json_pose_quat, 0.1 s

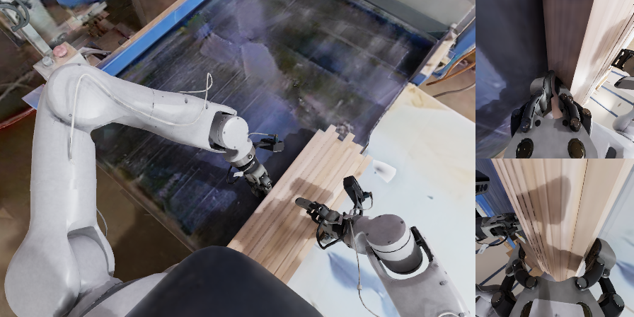R 408 -28 50, 0 60 -80, -2 -80 -60, 121. L 399 97 18, -1 -64 -77, 2 -77 64, 0. Camera 179 28 832, 28 23 -93, 64 -77 0
{"right": {"position": [0.408, -0.028, 0.050], "rotation": [0.318, -0.948, 0.009, 0.003], "gripper": 0.121}, "left": {"position": [0.399, 0.097, 0.018], "rotation": [0.339, 0.941, 0.010, -0.008], "gripper": 0.000}}

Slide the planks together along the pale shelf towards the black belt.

{"right": {"position": [0.406, 0.016, 0.055], "rotation": [0.326, -0.945, 0.001, 0.005]}, "left": {"position": [0.402, 0.128, 0.022], "rotation": [0.344, 0.939, 0.008, -0.006]}}
